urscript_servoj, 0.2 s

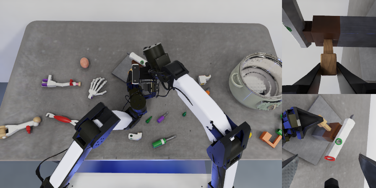R joints 34 113 110 -47 5 -64, 453 -31 207, 55 26 -80, 82 2 57, 88. L joints -44 141 75 74 -57 95, 493 38 97, 97 23 3, 4 -2 -100, 22. Camera -1 4 928, 43 -2 -90, 0 -100 2
servoj([0.5930, 1.9657, 1.9151, -0.8257, 0.0905, -1.1250]) # right
rq_move(0) # right
servoj([-0.7674, 2.4559, 1.3129, 1.2977, -0.9961, 1.6576]) # left
rq_move(193) # left

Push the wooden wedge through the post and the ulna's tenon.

servoj([-0.7647, 2.4698, 1.3500, 1.2763, -0.9877, 1.6536]) # left
rq_move(255) # left
